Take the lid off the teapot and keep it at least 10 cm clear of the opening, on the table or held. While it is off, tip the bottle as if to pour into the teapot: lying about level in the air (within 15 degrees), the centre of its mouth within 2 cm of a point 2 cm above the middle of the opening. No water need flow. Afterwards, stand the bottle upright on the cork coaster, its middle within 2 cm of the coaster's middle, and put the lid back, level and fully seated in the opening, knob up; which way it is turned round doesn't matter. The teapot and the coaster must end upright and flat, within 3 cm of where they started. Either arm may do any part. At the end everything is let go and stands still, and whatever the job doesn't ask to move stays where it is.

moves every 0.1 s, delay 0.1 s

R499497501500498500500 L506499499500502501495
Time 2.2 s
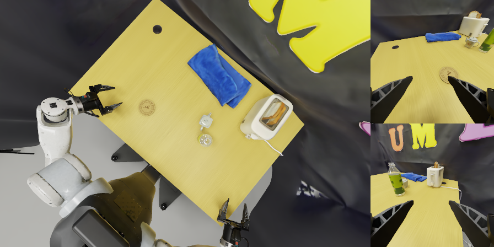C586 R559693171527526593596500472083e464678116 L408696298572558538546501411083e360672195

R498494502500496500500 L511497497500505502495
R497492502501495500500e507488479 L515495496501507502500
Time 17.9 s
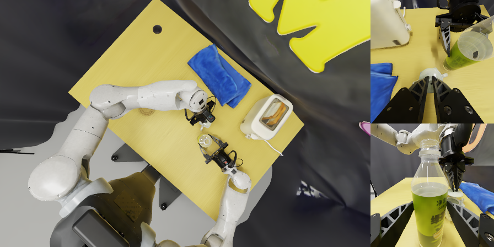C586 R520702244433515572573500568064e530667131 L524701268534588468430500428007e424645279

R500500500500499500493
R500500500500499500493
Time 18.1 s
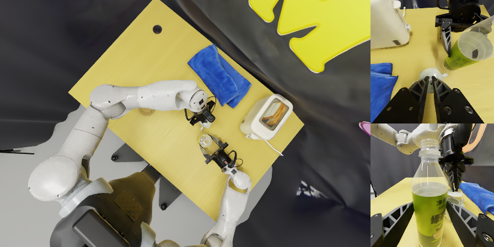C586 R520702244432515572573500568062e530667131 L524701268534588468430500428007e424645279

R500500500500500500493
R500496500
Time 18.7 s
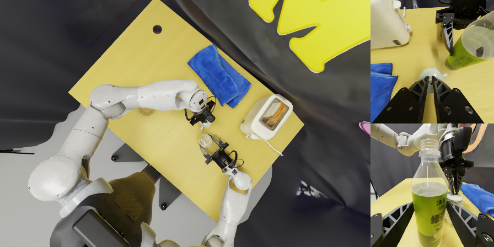C586 R519697244432515572573501568062e531665130 L524701268534588468430500428007e424645279

R501493500
hold
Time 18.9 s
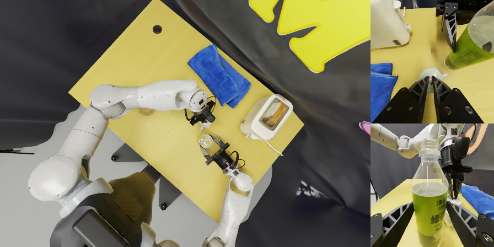C586 R519695244432515572573500569062e532664129 L524701268534588468430500428007e424645279

hold
R498498499498501504490 L499500504
R495498498496503508490 L498499508
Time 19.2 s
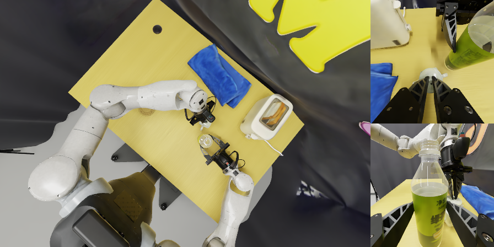C586 R519695244432515572573501568062e532664129 L524701268534588468430500428007e424645279

R492499497494504510504 L496499513500498500494
R491499497493504511500 L495500515
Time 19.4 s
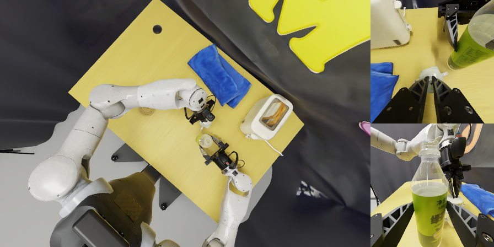C586 R518695244433513573574509566062e531664128 L523701270534588468430500428007e423644279

R492498497494503510490 L496500514500498501494
R492498498494503511490 L497500513
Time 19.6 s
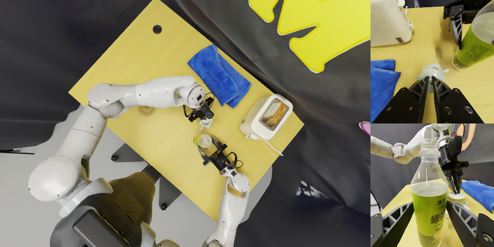C586 R516695244434512575575518563062e530664126 L522701273534588468431500427007e422644280

R491498499493504512490 L496499514500498500494
R491499499494504510504 L495500513
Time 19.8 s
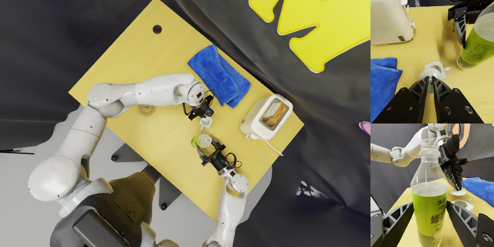C586 R515694243435510576575527560062e530664125 L522700275534588468432500427007e422643280

R492499499494503510500 L496500514
R492499500493504512490 L496500514500498500494
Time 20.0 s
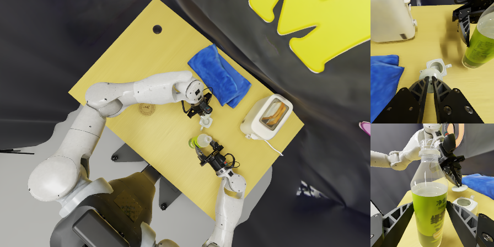C586 R513694243437509577574535557062e529664123 L521700277535588469432500426007e421643281

R493499501494504511490e492506496 L496500514
R492500501494503511490e491507497 L496500513
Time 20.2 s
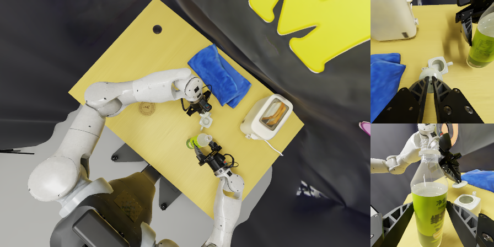C586 R511694243439509579572546551062e527665122 L520700281535588469434500425007e421642281

R492499503494504512504 L496499514500498500494e498492503
R493499503495504510500 L495499514e497492504
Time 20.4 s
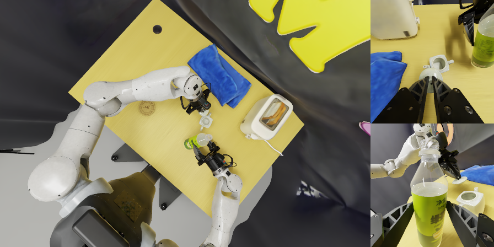C586 R510694244440508580570552548062e526666121 L519700282535588469434500425007e420642281

R492500503495503511490 L495501515
R492500504494504512490 L496501514500498501494
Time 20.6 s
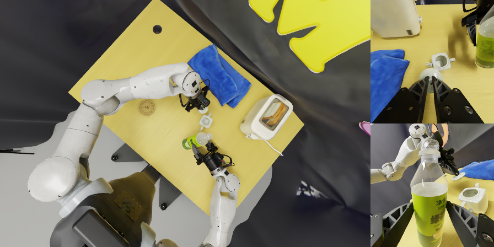C586 R508695244442507581567559544062e525666121 L518699285536588470435501424007e419640282

R493500505494504511490 L495501514
R493500505494503511504 L495501513
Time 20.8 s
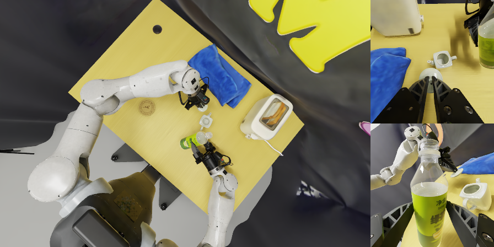C586 R507695245444506582564567538062e523667120 L518699288536588470435500424007e419640282

R493500506494504512500 L495501514500498500494
R493500506495504511490 L495501514
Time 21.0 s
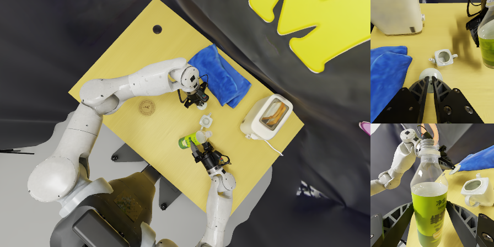C586 R506695246445506584559574533062e522668120 L517699290536588470436500423007e419639282

R493501506494503511490 L495500514
R494501507494504512504 L496499514500498500494
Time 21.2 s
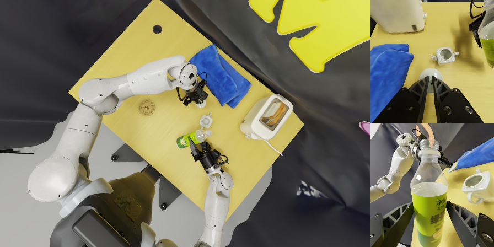C586 R504696247447506585554579528062e521670120 L516699292536588470437500423007e418639282

R494500507495504510500 L496500514
R493501508494503511490 L496500514500498501494e500492502
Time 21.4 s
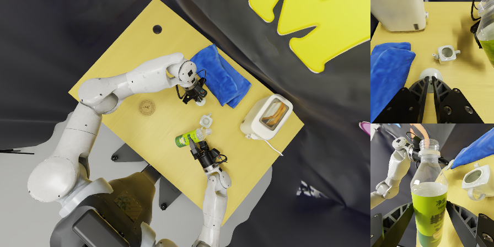C586 R503696249449506586548585523062e519671120 L515699295537588471437500422007e418638283

R494501510494504512490e485512505 L495499515e500491502
R495501509495504511490e485512505 L495500515501498500494
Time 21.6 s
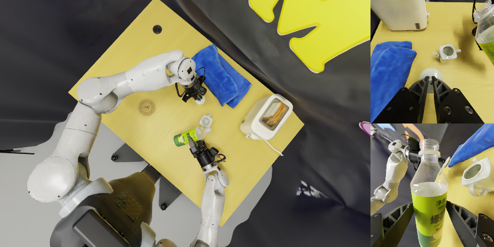C586 R502697250451506587542589517062e517673121 L514698297537588471438500422007e418637283

R495501509494504512504 L494501514
R495502511494504512500 L495501513500498500494
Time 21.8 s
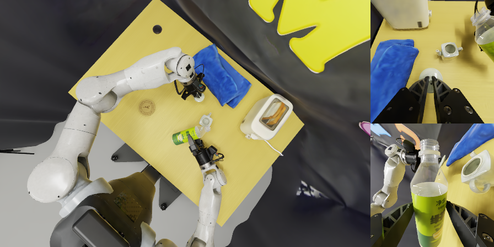C586 R501698252453507588535593511062e514675122 L513698300537588471439500421007e418636283

R495501510495503510490 L496500512
R496502509495503509490 L497500510
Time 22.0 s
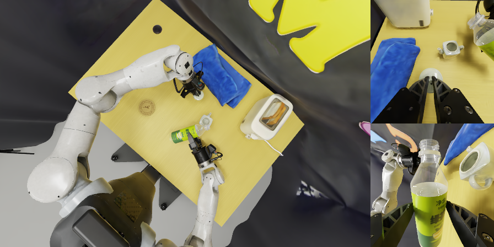C586 R500698254455507589528596506062e512677123 L512698302538588472440500420007e418636283

R497502509496503509490 L498500509500499501494
R496501509497503508504 L498501507
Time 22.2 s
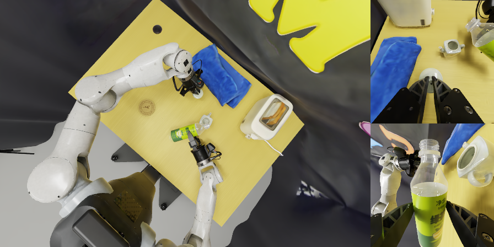C586 R499699256457508590522598502062e510678124 L511698304538588472440500420007e418636283

R497502508496503507500 L499501505500499500494
R498501505497502505490 L499502504e500494502
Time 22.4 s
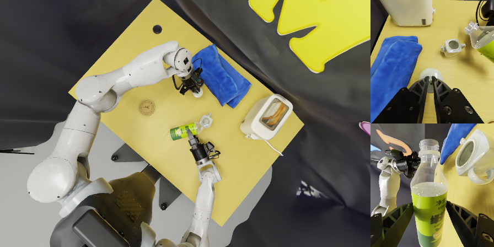C586 R498700258458509590517599498062e509679125 L511697306538588472440500420007e418635283

R498500505498501505490 L499501502e500493502
R499501506498501505490 L498501504
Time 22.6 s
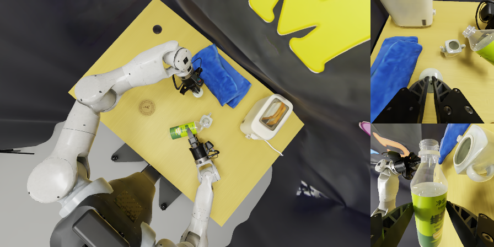C586 R498700258459510591513599496062e508680126 L511697306538588472441500419007e418634284

R499501507498502505504 L499502502
R499500506498502504500 L499502501
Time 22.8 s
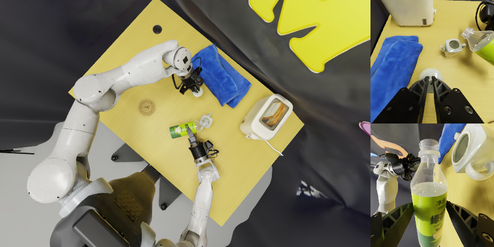C586 R498701260460510591509599493062e507681127 L511697306538588472441500419007e418634284

R499500505499501504490 L499502501
R499499505499501504490
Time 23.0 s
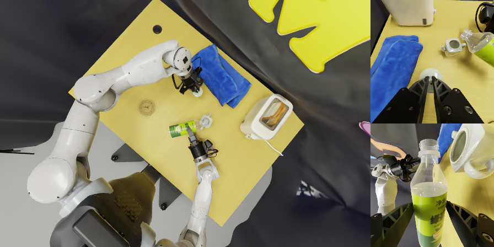C586 R497701260460510591507599492062e506681127 L511697306538588472441500419007e418634284

R499500505499501503490
R499499505499501503504
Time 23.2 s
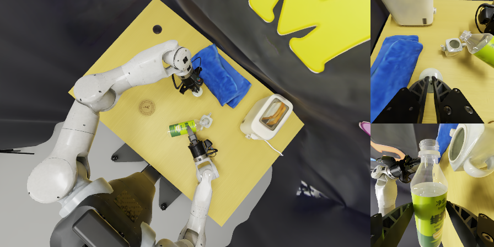C586 R497701261460511591504599490062e506682128 L511698306538588472441500419007e418634284

R500500505499501503500 L500500501
R501499504499501502490 Le501494501
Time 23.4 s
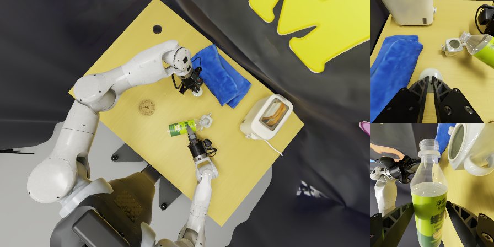C586 R497702262461511591502599489062e505682128 L511698307538588472441500419007e418633284

R501499504499501502490e494503503 Le501494501
R500499504500501503490e493504504
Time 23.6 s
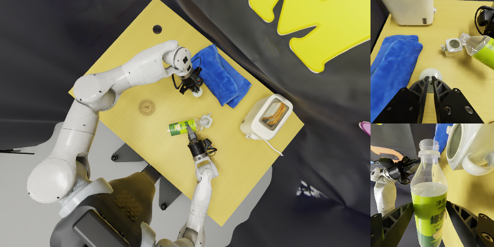C586 R497702262461512591501599488062e505682129 L511698306538588472441500419007e418633284

R499499504499501503504
R500501504498501503500
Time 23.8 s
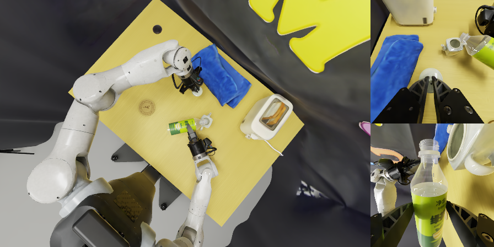C586 R496702263461511591499599487062e503683130 L511698307538588473441500419007e418632284

R500499505499502503490
R501499505499502503490
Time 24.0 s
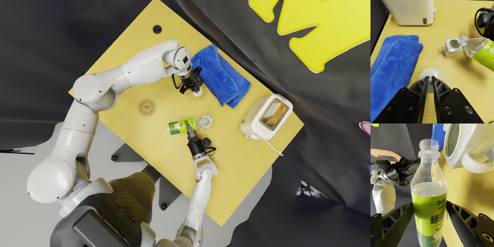C586 R496702264462512592497599486062e503683130 L511698307538588472441500419007e418632284

R500500503
R500499502
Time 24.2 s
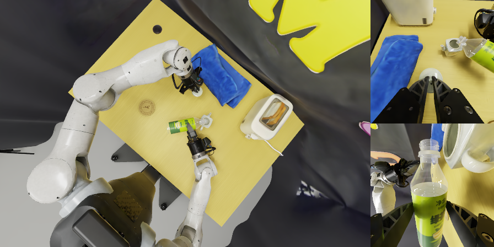C586 R496702264462512592496599485062e502684130 L511698307538588472441500419007e418632284

R501499502500500501504
R501499502
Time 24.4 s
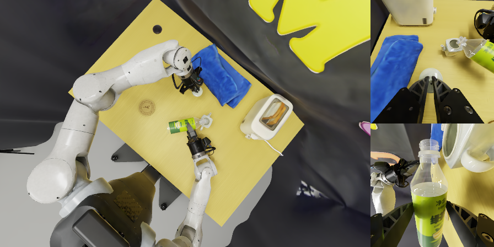C586 R496703265462513592495599485062e502684131 L511698307538588472441500419007e418632284

R500498501501500500490
R500498501
